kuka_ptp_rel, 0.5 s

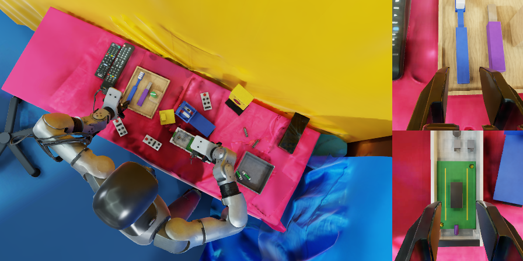R joints -68 -48 58 -4 18 33 62, 260 -46 69, -9 47 -88, 99 16 -1, 32. L joints -72 107 -125 -25 -102 -28 18, 222 311 56, 68 12 -72, 19 -98 2, 29. Camera 184 -74 1131, 11 8 -99, 62 -78 0

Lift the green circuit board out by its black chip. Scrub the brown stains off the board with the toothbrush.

R: PTP_REL {A1 0.31, A2 3.15, A3 1.58, A4 2.74, A5 -1.23, A6 0.10, A7 -1.63}
R: GRIP(31.6)
L: PTP_REL {A1 0.66, A2 -5.04, A3 -0.13, A4 2.77, A5 -2.25, A6 -1.63, A7 1.86}
L: GRIP(27.5)
